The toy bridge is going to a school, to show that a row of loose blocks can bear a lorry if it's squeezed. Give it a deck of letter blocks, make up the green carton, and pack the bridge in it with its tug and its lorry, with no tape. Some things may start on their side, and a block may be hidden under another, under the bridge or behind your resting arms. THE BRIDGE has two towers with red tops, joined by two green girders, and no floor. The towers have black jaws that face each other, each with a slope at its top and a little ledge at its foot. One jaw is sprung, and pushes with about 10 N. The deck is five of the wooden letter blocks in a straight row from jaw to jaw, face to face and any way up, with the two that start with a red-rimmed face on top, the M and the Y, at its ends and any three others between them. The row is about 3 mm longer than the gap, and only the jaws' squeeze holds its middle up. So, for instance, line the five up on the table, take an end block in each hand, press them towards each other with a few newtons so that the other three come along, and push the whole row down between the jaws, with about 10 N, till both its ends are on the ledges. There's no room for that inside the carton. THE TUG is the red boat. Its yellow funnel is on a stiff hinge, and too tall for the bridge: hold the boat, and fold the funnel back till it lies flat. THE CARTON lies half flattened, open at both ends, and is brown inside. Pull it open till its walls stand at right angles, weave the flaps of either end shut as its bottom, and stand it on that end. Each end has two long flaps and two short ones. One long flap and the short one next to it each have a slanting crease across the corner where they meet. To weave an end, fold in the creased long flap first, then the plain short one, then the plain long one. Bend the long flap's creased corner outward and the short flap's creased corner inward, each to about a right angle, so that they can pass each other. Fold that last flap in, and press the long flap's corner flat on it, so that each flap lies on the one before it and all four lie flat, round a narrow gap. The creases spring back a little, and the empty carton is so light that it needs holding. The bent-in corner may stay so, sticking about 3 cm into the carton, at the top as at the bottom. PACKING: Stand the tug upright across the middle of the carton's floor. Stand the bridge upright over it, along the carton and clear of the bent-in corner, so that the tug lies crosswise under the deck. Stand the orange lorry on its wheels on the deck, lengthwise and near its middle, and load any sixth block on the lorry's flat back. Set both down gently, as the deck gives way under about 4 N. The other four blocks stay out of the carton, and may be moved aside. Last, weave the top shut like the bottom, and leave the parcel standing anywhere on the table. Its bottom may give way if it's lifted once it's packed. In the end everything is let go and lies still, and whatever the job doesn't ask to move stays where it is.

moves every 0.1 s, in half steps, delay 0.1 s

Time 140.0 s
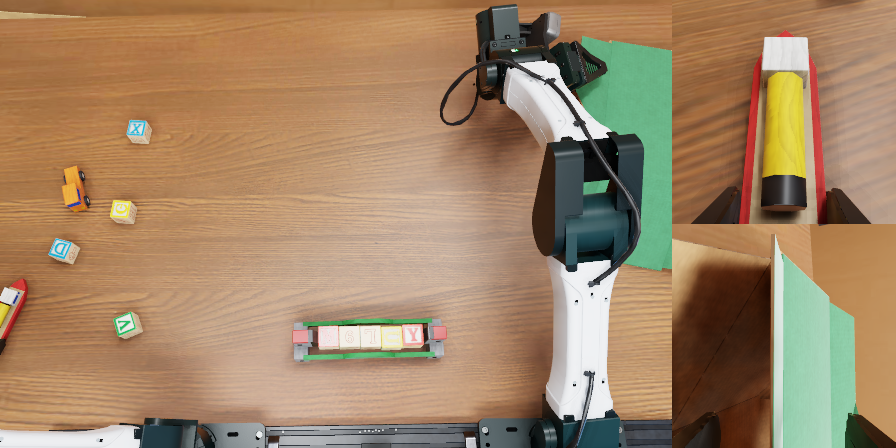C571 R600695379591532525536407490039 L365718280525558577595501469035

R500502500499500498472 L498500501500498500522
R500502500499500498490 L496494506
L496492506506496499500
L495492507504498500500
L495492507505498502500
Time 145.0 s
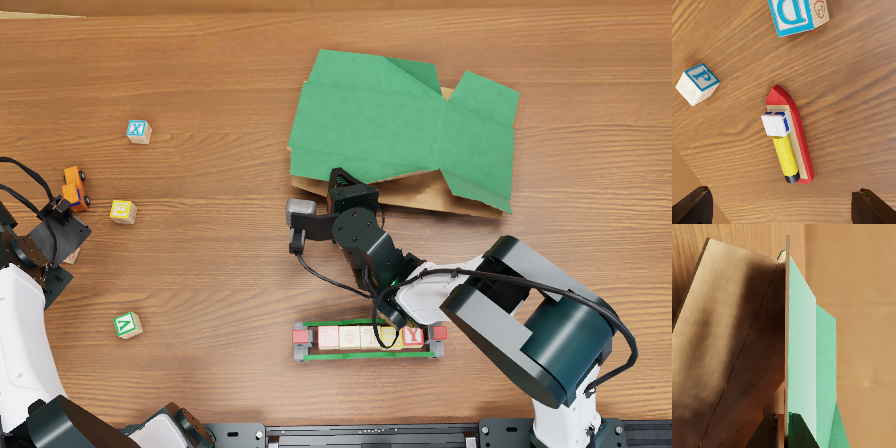C571 R495699340468530590504406533003 L391689297450585516570551450056

R388486466502450504498 L502478490507480541500
R387486459502448504498 L502478490511478541500
R387486455502446504498 L504478494515476544500
R403488461499452503498 L502480490511478537500
R407486461499454503498 L497480486512478534495
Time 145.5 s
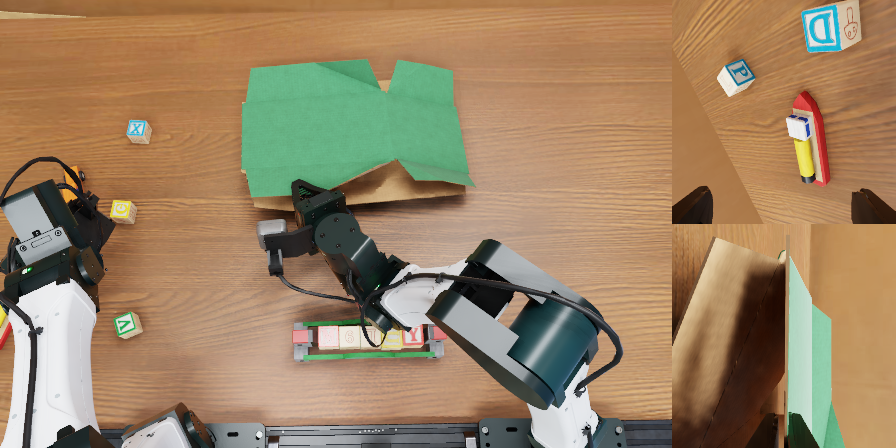C571 R480699334447530579496406533003 L395689300433572520561568460056

R414486464500458504498 L494478487514478533495
R414484464502458504498 L498480487513482531500
R421488465502462504498 L497480488512482530500
R435488472502468504498 L493480486509484522500
R449488478500476504498 L493486486510484524500
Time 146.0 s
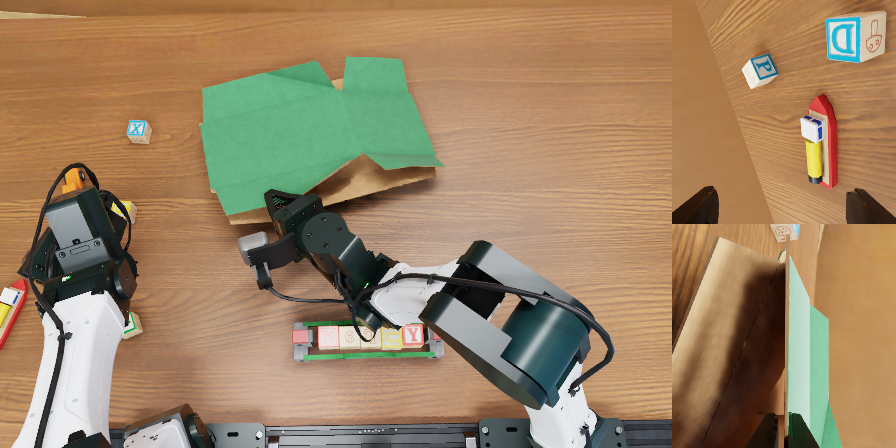C571 R471698330435530570491406532003 L396689301423561521554579470051

R458488483500480504498 L495492489510484526500
R462488485500484504498 L498498487510484524500
R464488486500484504498 L497500484507482523500
R465488488500486504498 L494498483503484521500
R472490487501488502498 L495498485512482525500
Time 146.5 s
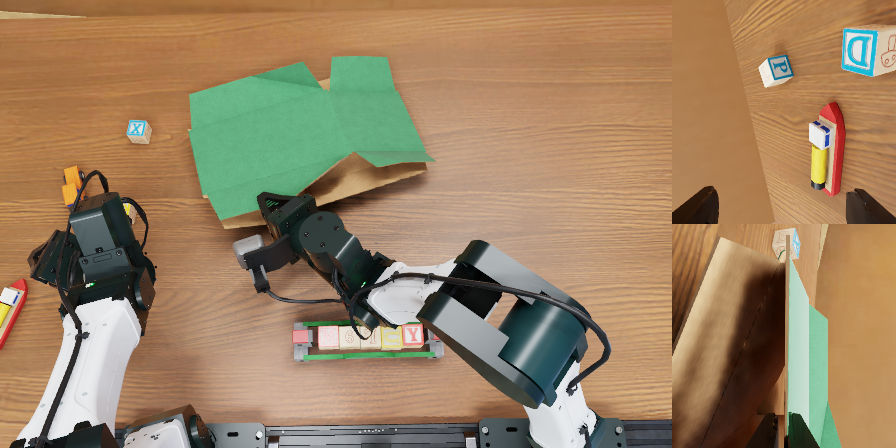C571 R468697329432529567490406531003 L397691301417552523548585479051

R482494491501492502498 L498498487522480532500
R492498497 L498500483515482526500
L496498473502482519500
L491488478500486513500
L492486484501488511500
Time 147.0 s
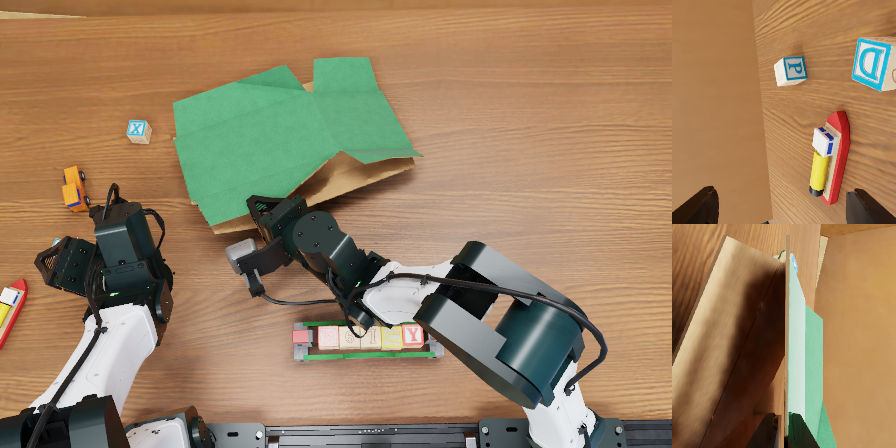C571 R465697328429529564490405531003 L398692302412541524540591491051

L494488487501490511500
L496488487500490509500
L497490488500492509500
L497494490498494505500
L496496493
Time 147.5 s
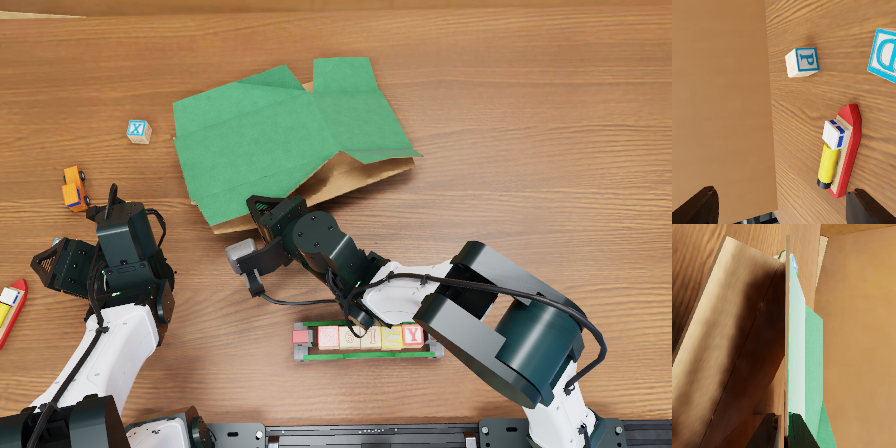C571 R465697328429529564490405531003 L397691300410537521537593493051

hold
hold
hold
hold
hold
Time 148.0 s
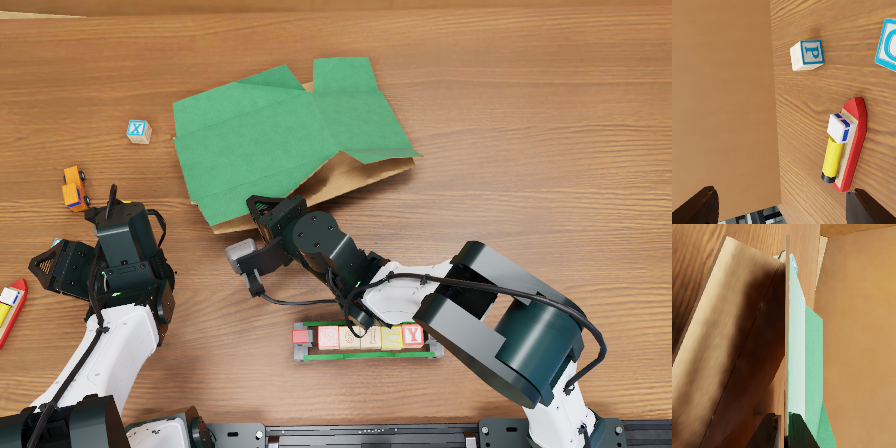C571 R465697328429529564490405531003 L397690300409537519536593493051

hold
R504500498489500496498
R504500494479500494498
R503500492475500494498
R501480493477500502498
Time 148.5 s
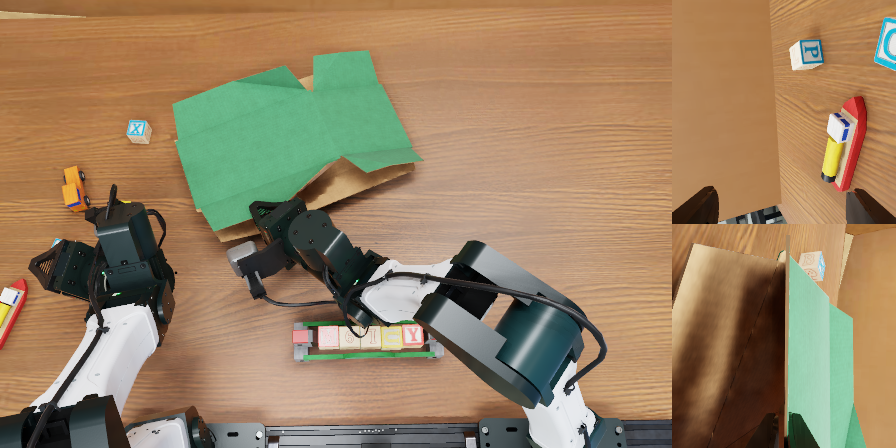C571 R466703327431540560482410539003 L397691300409537519536593493051

R498468496483502506498
R498474492483500506498
R498482492485500505498
R498482492487500506498
R500482491490500507498
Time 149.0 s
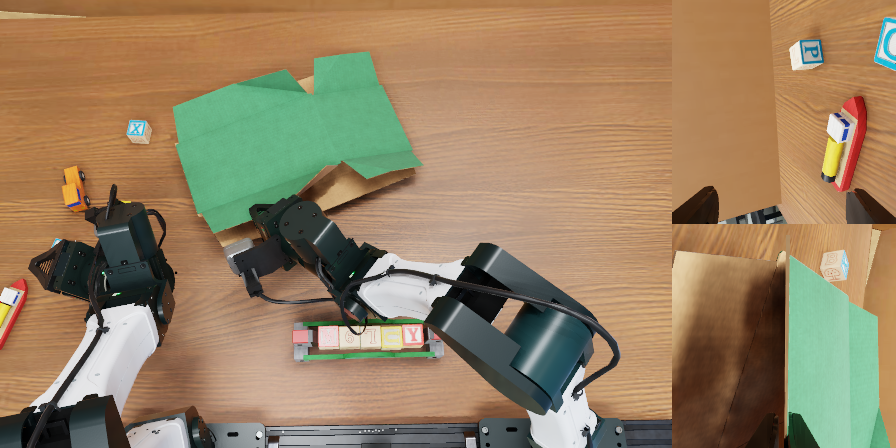C571 R466702326433546558481413546003 L397691300409537519536593493051

R501480493492500506498
R501480493492498506498
R501480493494498505498
R501480493494498505498
R500482496496500506498
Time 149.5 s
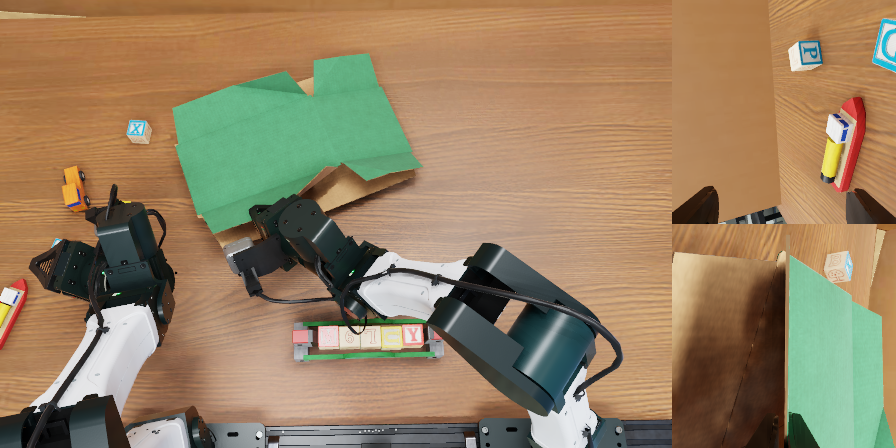C571 R466702325432547556481415549003 L397691300409537520536593492051

R501484497
R503490501
R504494503
R505498502
R504500500
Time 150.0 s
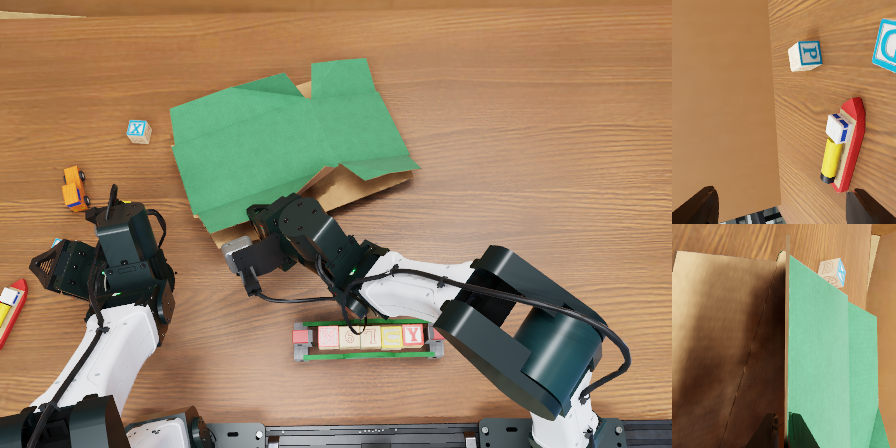C571 R465700325431546555483415550003 L397691300409537520536593492051

R504502500
R504504500
R504506500
R504506500
R504506500
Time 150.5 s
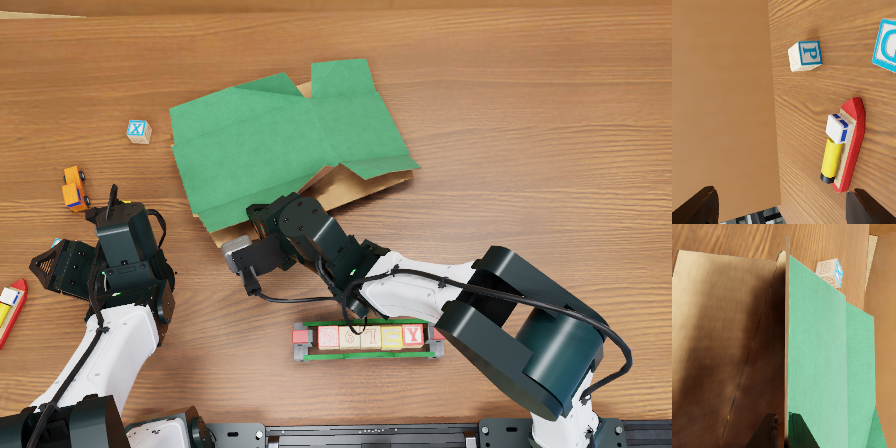C571 R465700325430546555483415549003 L397691300409537520536593492051

R504506500
R503504501
hold
hold
hold
R501502502500500500533
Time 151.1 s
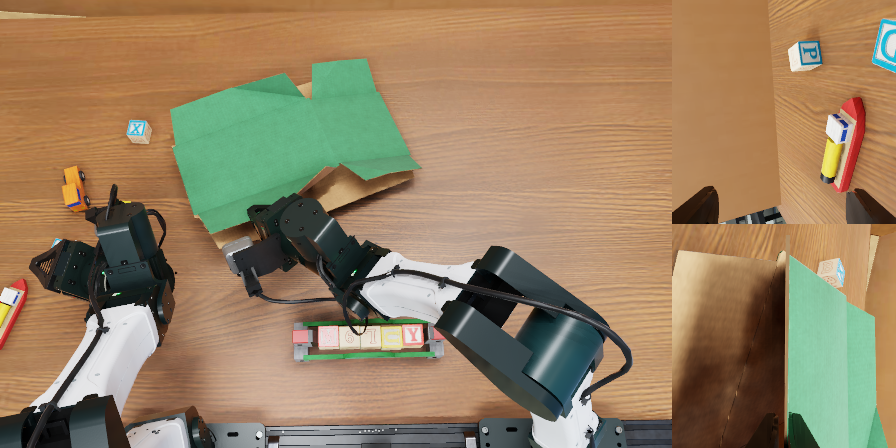C571 R465700325431546555483415549003 L397691300409537520536593492051

R500502500500500500533
R500502500500500500520
hold
hold
hold
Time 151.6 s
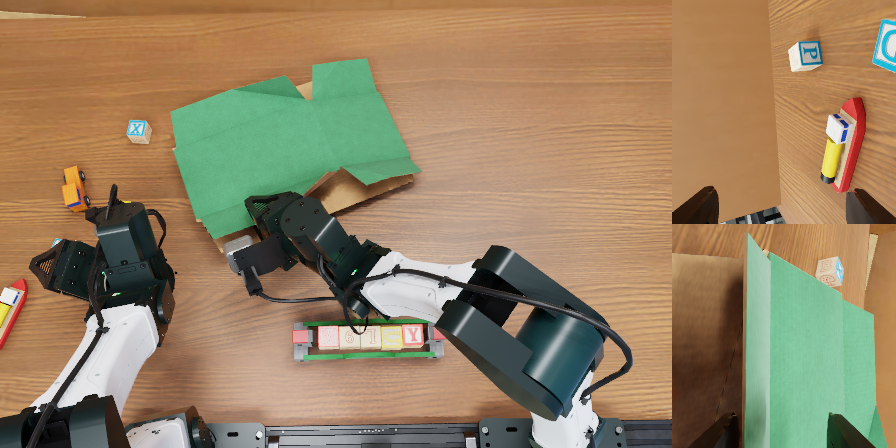C571 R466700325431546556483415549035 L397690300409537520536593492051

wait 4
R512518488496500495500
R524532477494500492500
R538510464494500492500
R544472458
R545440456
R524424481495504509500
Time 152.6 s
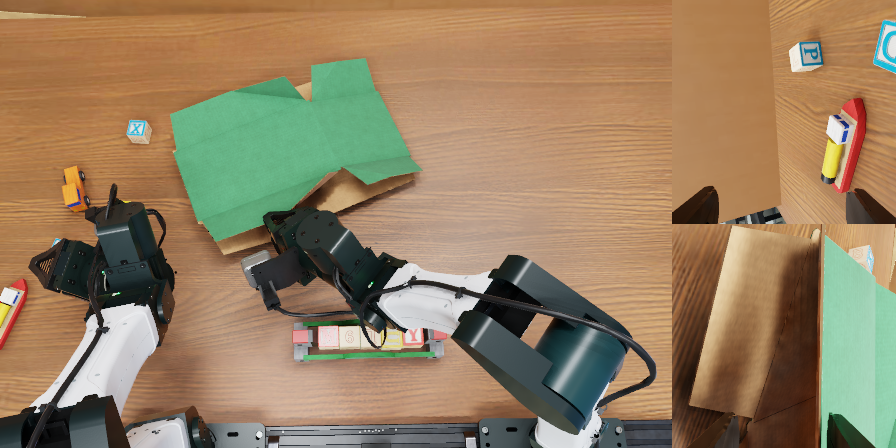C571 R474700319433550554480417552035 L397690300409537520536593493051

R504424505484510512500
R488428517478512515500
R485418528473516522500
R492410533467520527500
R501418535462522527495 L525482506502514499500
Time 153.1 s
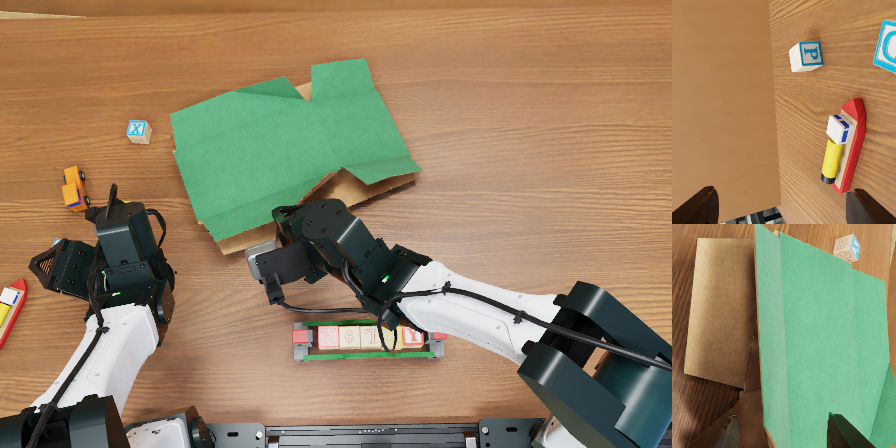C571 R478691319437558552486426566035 L397690300409537520536593493051

R503426534460522528495 L548464512505530497500
R496442524471516523500 L547466515507528496500
R495460522472512520500 L553476518502528495500
R498478523472512516500 L562488523496530495500
R503486530469514515500 L570470535505532496500
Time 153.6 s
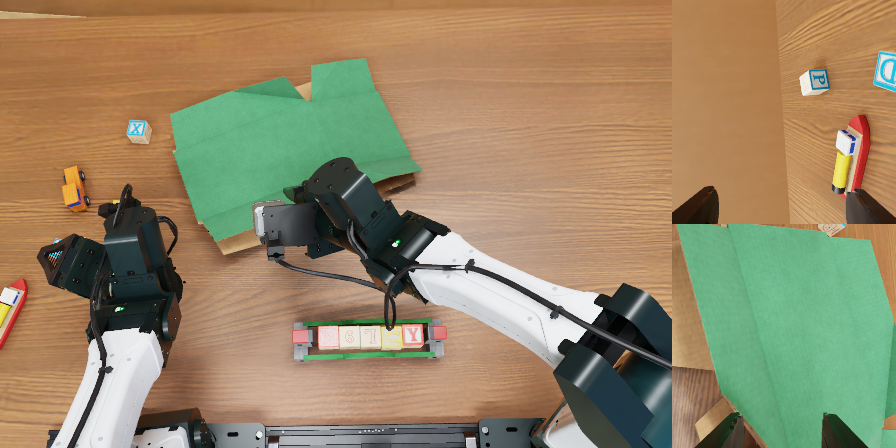C571 R482686324439564547502441581030 L406683302415538535536592488051

R506488535468516516495 L577468534508532494500
R507492537466516517495 L585482528504530494500
R506494535465516515500 L582492522504528494500
R507494532466514517500 L582500522502524495494
R505494533468514516500 L581504521500522496494
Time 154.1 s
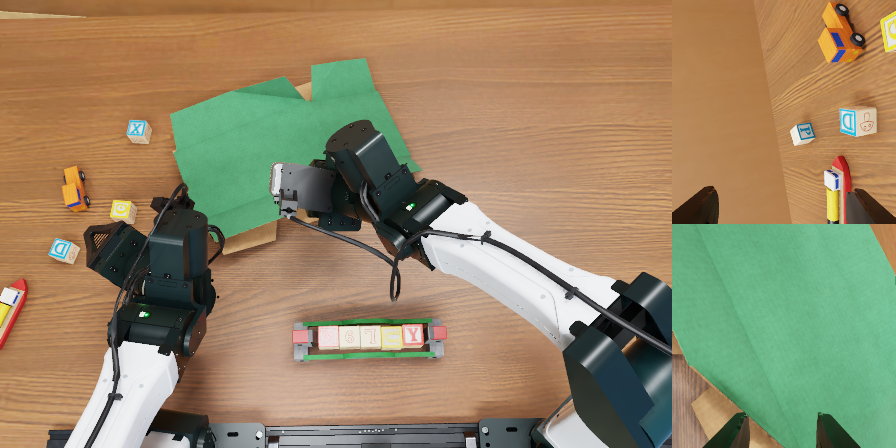C571 R487684330441569543516458589026 L423679308427541554535591479048

R509496536468516516500 L583508520498522496500
R500498527476510514500 L555508513499512498500
R502500526476510514500 L554504511501512497500
R507502528471512514500 L564502513501516497500
R513502536469516513500 L580500519501522497500
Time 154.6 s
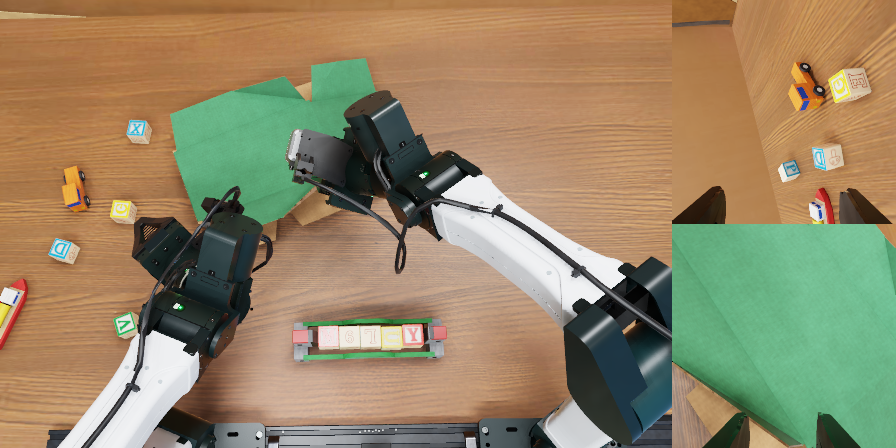C571 R492684336442572537527474593026 L438680311437544564533590470046

R516502541469516515494 L583504520500522496500
R513504540469516515494 L585506519500524496500
R513506540468516516500 L587510518499526494500
R502504528476510514500 L559510511500518496500
R506504530477512516500 L562514514497520495500
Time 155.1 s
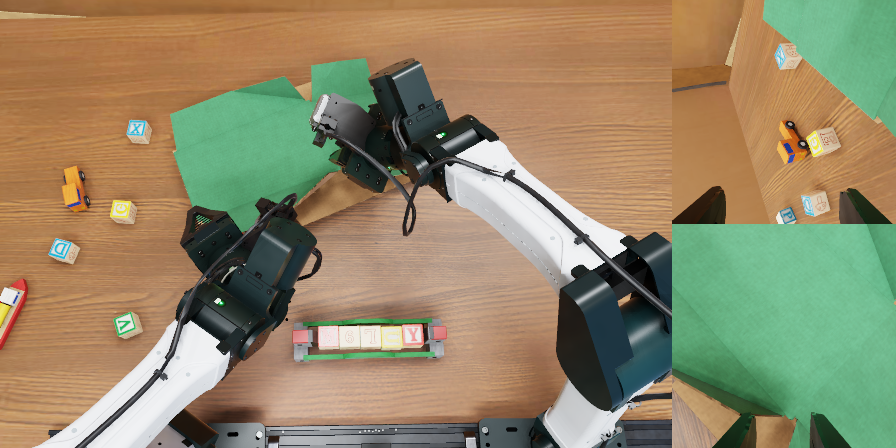C571 R499686343442575532541492591021 L455681314451546574529589464046

R512506534472516516500 L573518518496526497500
R514508538471516514500 L575520517496528497500
R521512543468520516500 L565542506490534503500
R523512547464522518500 L559564498484538508500
R514510538470516517500 L541570489481532511500
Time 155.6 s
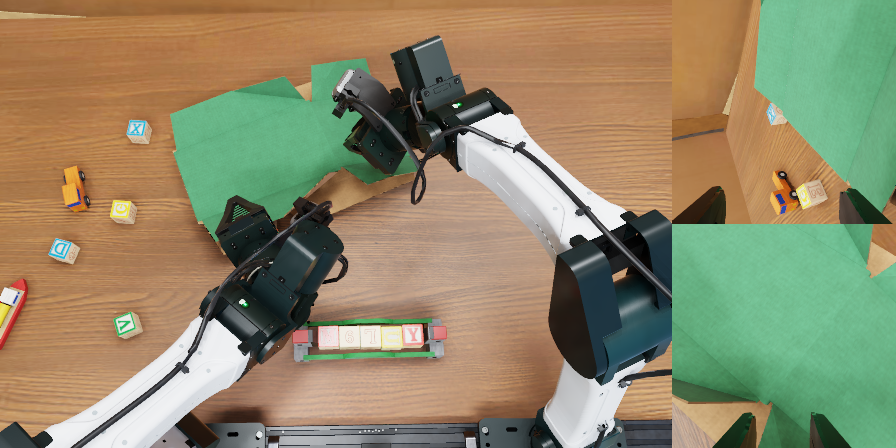C571 R504687348442577528551508586021 L467681318465546581528588462046

R516510541469518518494 L517576481478522515500
R518514542465520519494 L506564484487512511500
R525518552461526521495 L500562487491508509500
R533522553459530520500 L496566487489504510500
R529524550457530521500 L495554485489504510500
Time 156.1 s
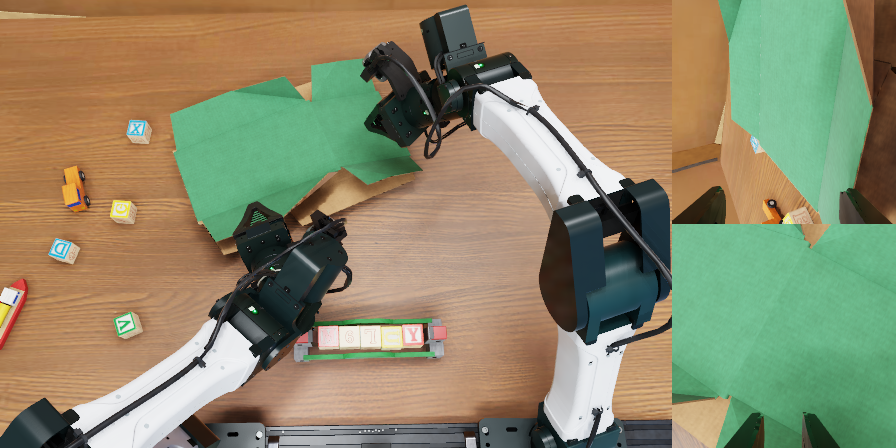C571 R513691358441578520564531570013 L470690318471549583521587456046

R524524549458530523500 L495542485490504507500
R523526547458530523500 L495532485492504506500
R521530543458530523500 L496530487494502505500
R520532541458530523495 L496528487494502505500
R518536538458532523495 L496528487494502505500
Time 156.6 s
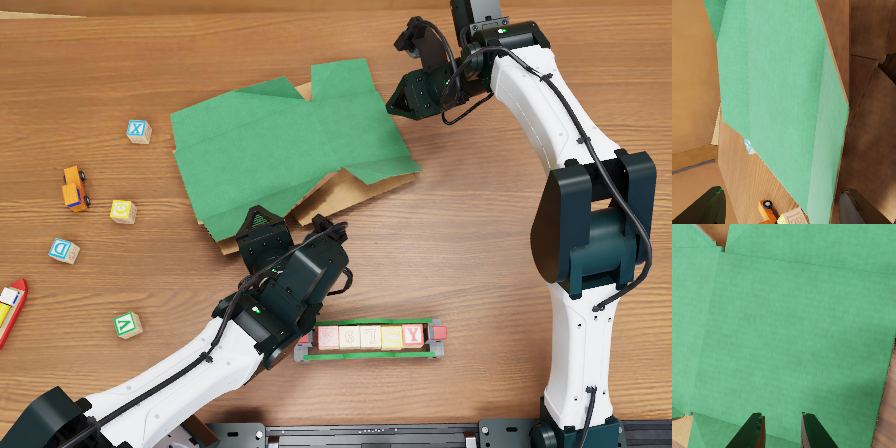C571 R521696367437577513573552544010 L470692318471549582520587455046

R515538535459532525500 L497524488494502505500
R513540531458532523500 L499514494
R505528520469522519500 L501506497
R502530517471520518500
R501526515471520518500
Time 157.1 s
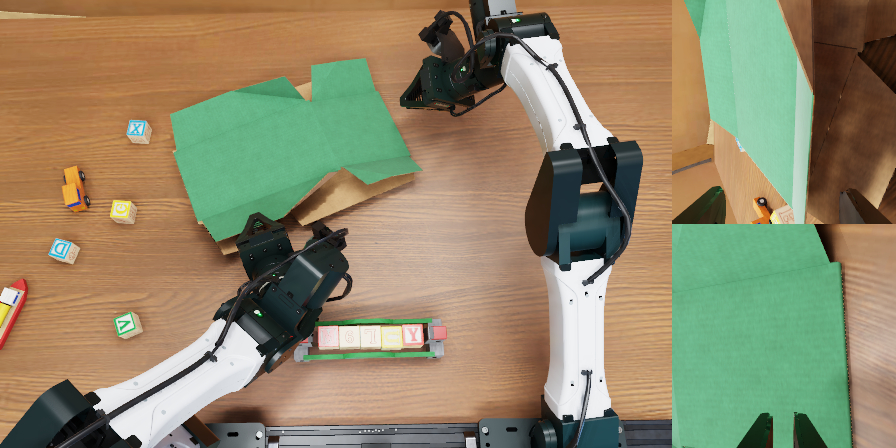C571 R526703372433573509574565517007 L470695316470551581517586452046

R501530515471520518500
R503532514470522517500
R502526513471522518500
R500520513473520518500
R497514508480514514500
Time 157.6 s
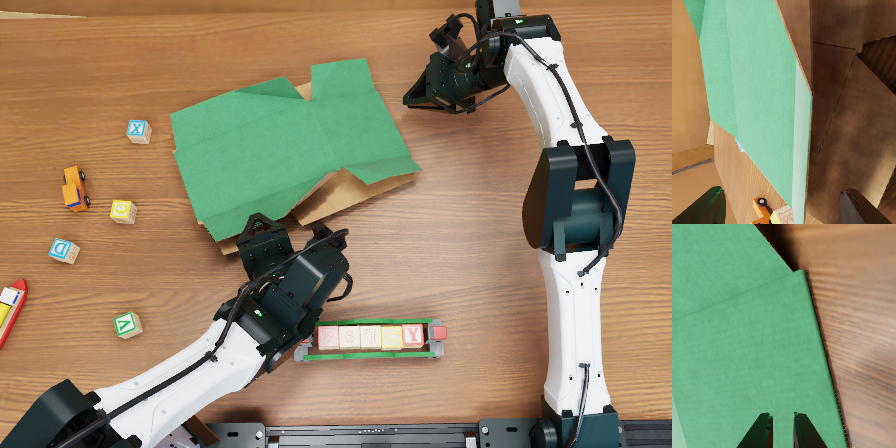C571 R527707375429570508570571496007 L470695316470551581517586452046

R496518506480514514493
R496520506477516518493
R495528507476520519500
R496528506478516515500
R496524497481510511500
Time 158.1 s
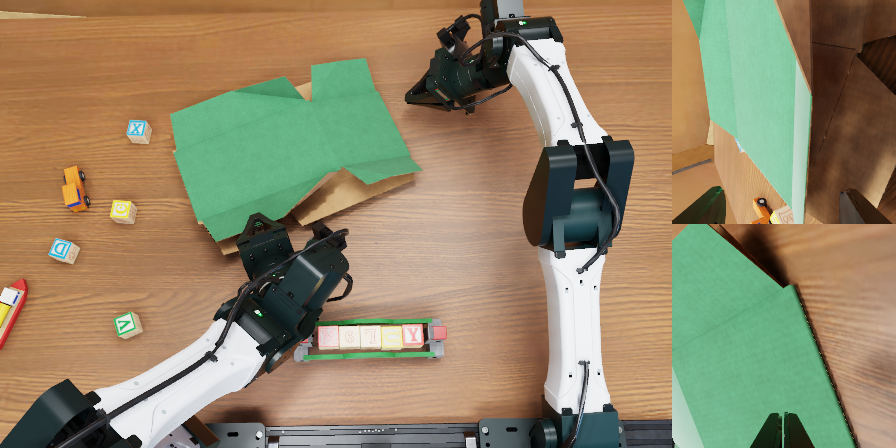C571 R528707377426567510565574484000 L470695316470551581517586452046

R494526492485504510500
R496526491488502508500
R496526493490500507500
R496528493490500507500
R497522495491500504500
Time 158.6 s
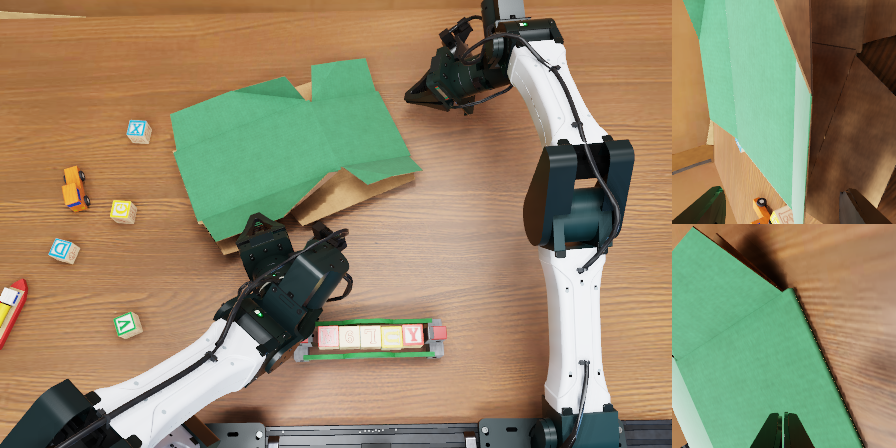C571 R527709377425565509562575479000 L470695316470551581517586452046

R498512496495500503500
hold
R499486507
R499486507
R500490504
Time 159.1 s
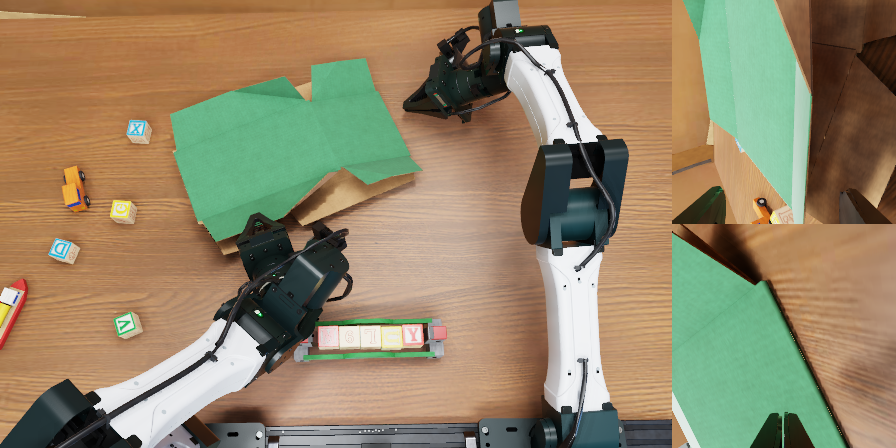C571 R527711376424564507561575476000 L470695316470551581517586452046

R502494504
R501494502
R501494502
R501496502
R501496502
R501496502
R485510492 L494516510504498503500
R474522484 L488528517506496504500
R470528470 L481536516504496509500
R475516472493498499500 L475528517501496511500
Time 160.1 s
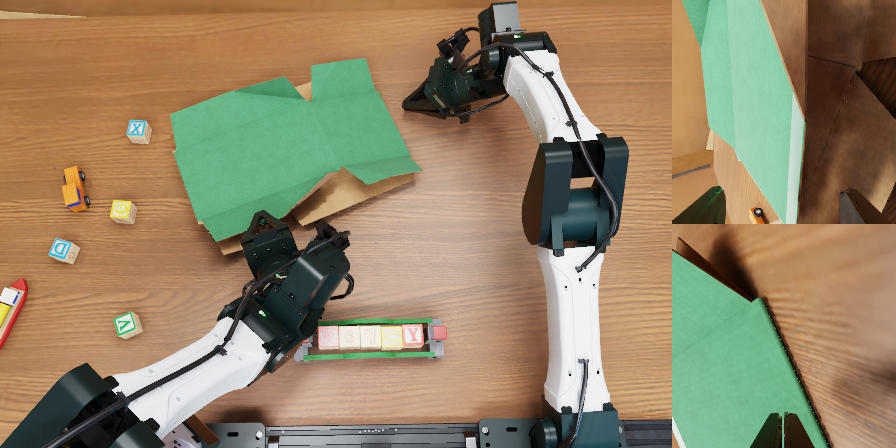C571 R527717376423564509561576477000 L471699318472548583519587455046

R478498482 L471518523498496510500
R482492491 L474512524497496508500
R487496491 L481510520498498505500
R487498491 L485510519
R487500491 L487506515
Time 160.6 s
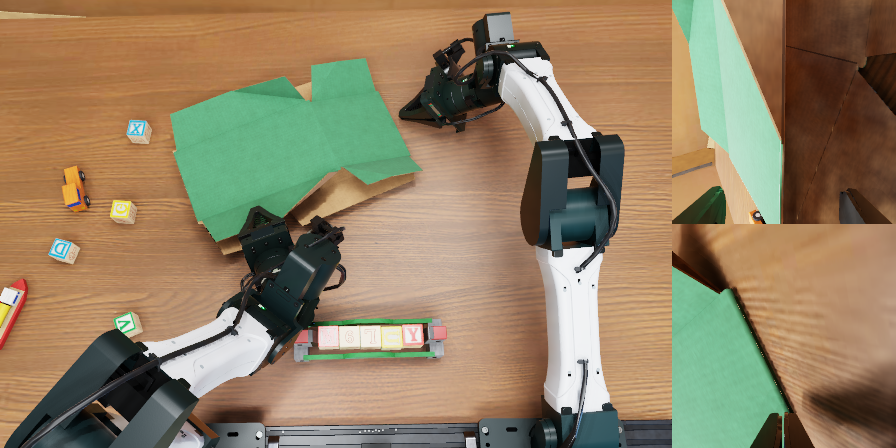C571 R526718375423564508561576476000 L469702322470547583517588456046

R487502491 L485508514
R487502491 L486508516
R488502493 L486508516
R487502491 L489504510
R488502493 L490500507
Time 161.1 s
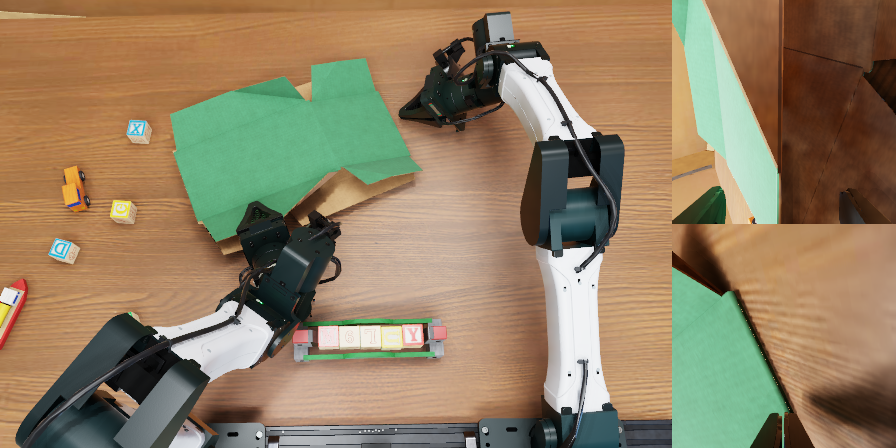C571 R526718375423564508561576477000 L468703324469548583516588455046

R488502493 L492498506
R488502493 L490498507
R488502493 L490498507
R489502492 L494498505
R495502494 L497498504
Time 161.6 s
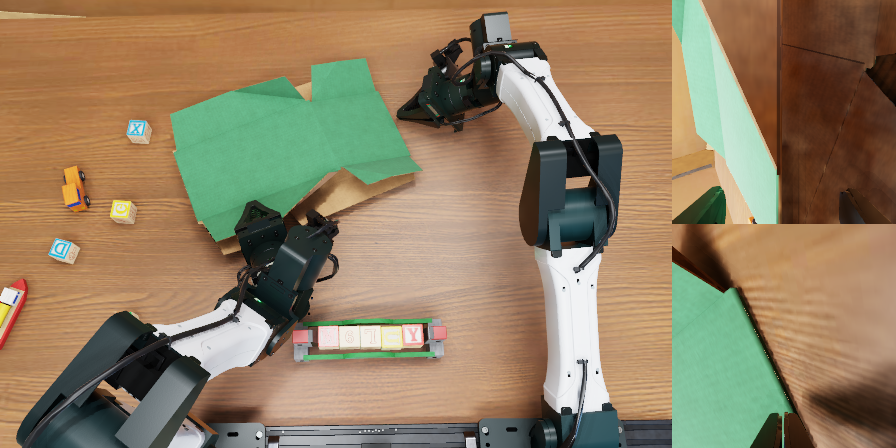C571 R524718375423564507561576477000 L467704324469548582516588455046

R500502496 L499498503
R504502498 L500498504
L501498502
hold
L501496502
L501496502
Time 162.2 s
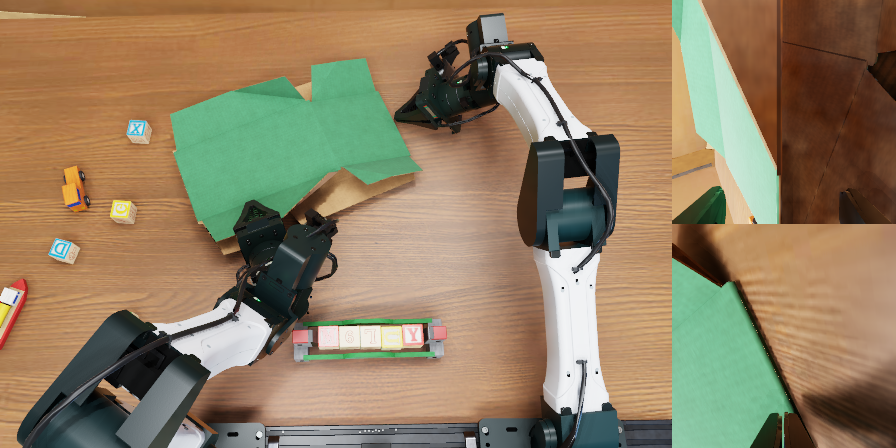C571 R524718374424564507561576477000 L466704325469548582516588455046

L501496502
L503496501
L503496501
L501496502
L501496502500500500460
L501496502500500500460
L502496504500500500478
L503496501
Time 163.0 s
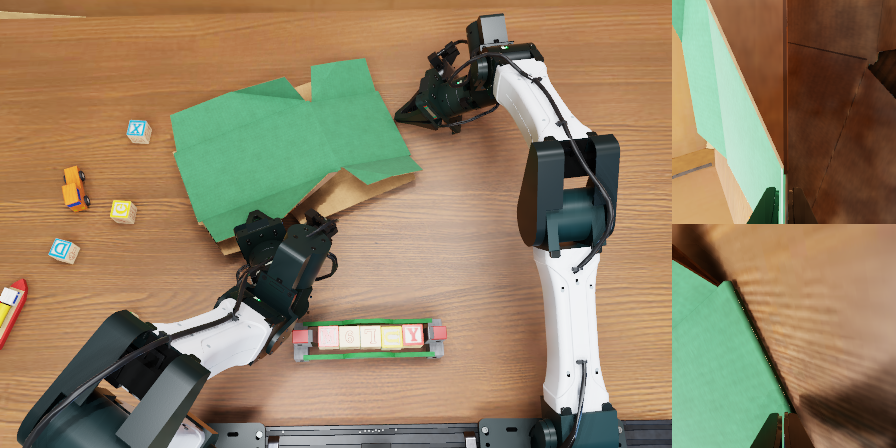C571 R524718374424564507562575477000 L466703325469548582516588455003

L502498499
hold
hold
L512488512502502495498
L525478524503502492498
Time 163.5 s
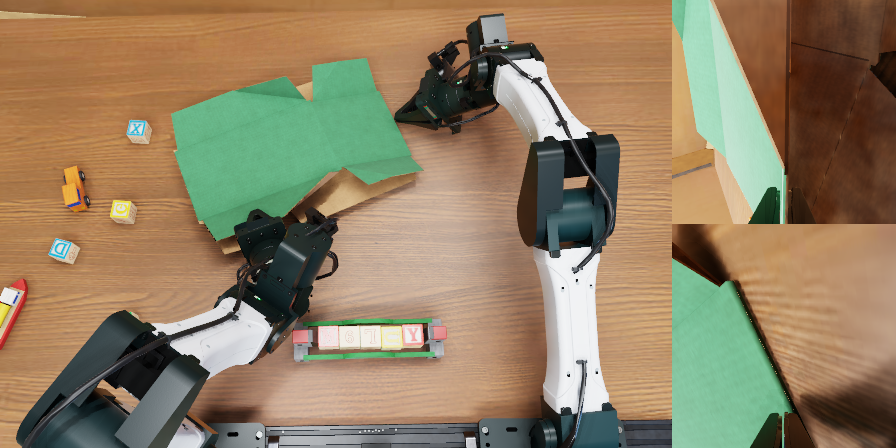C571 R524718374424564507562575477000 L467703325469548582516588455003

L534458524508502489498
L536442520516502488498
L534438515522500489498
R499504498 L540434514522500491498
R501508497 L543434515522500491498
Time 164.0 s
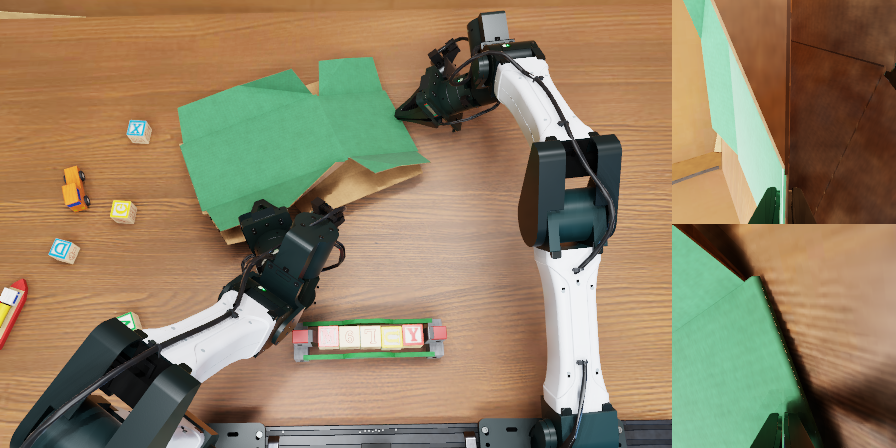C571 R524717375424564507561576478000 L470697327468546583515589457003

R501510497 L545432516522500491498
R501510497 L542448513519500493498
R500510496 L537464508514498497498
R500510496 L530476507511498499498
R501508497 L530480507510498497498
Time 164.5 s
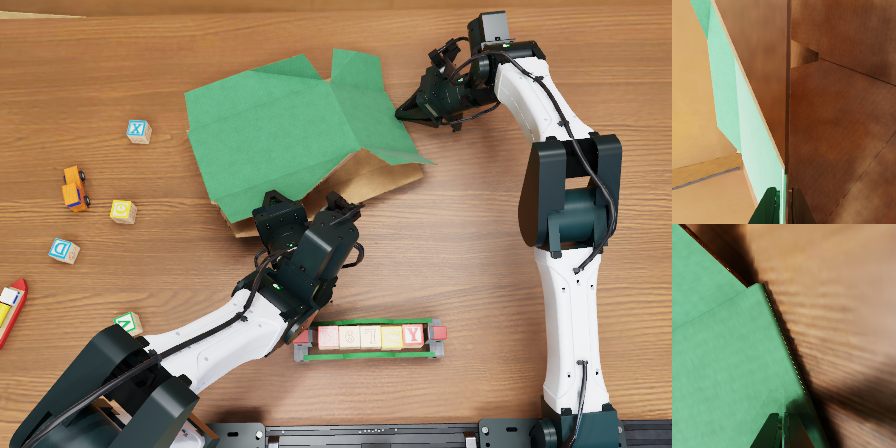C571 R524717375424564507561576478000 L474692328468540586513591461003

R501508497 L529482510508498498498
R498506496 L524486508507498496498
R498506496 L520490508508498494498
R496506497 L517494507507498492498
R496506497 L517494507507498492498
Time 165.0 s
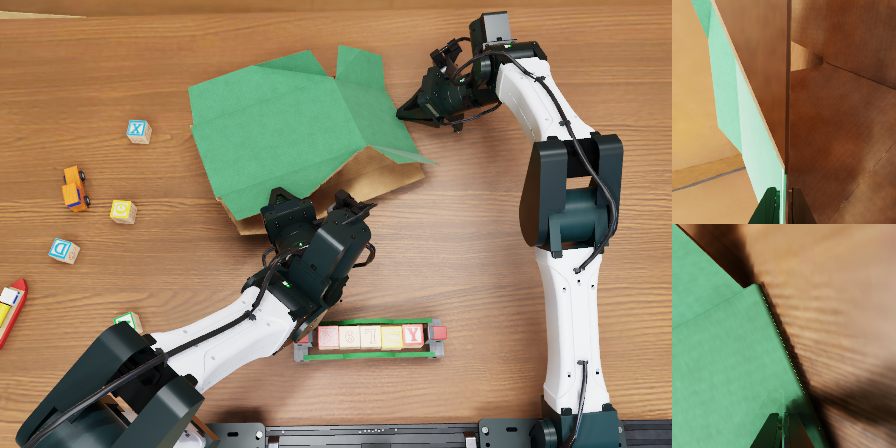C571 R525717375424564508561576478000 L476690328466539586510592463003

R496506497 L517494507507498492498
R496506497 L515494508507498492498
R496506497 L512494507505498493498
R496506495 L507496505504498494498
R496506495 L502498504
R496506495 L498498501
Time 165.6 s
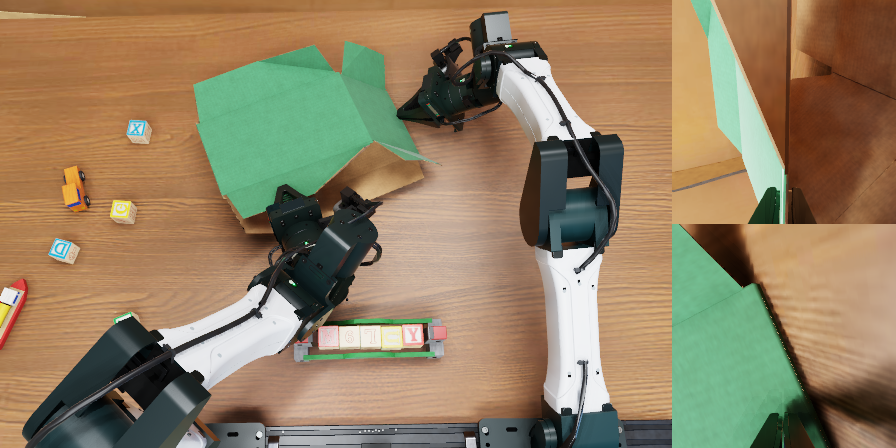C571 R525717375424564508561576477000 L479690329467538587513593465003

R496506497
R496506497
R496504497
R496504497 L512490505503500501498
R496504497 L525482510504500500498
R496504497 L536476514505500502498
R496504497 L540476514505500502498
